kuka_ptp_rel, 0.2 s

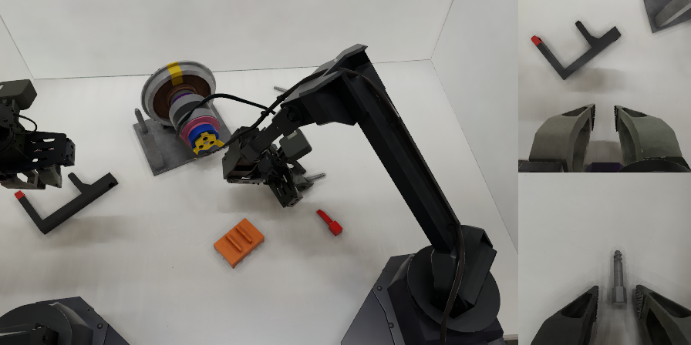R joints 44 47 15 133 -71 -24, 323 -166 14, 17 -77 -62, -98 -21 0, 30. L joints 1 -21 46 0 55 1, 258 295 204, 16 1 -99, -1 -100 -1, 21. Camera -119 -3 715, 56 -8 -83, -15 -99 -1

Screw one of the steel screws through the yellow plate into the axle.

R: PTP_REL {A1 -0.15, A2 -0.04, A3 -0.15, A4 0.17, A5 -0.03, A6 -0.26}
R: GRIP(25.9)
L: GRIP(21.5)
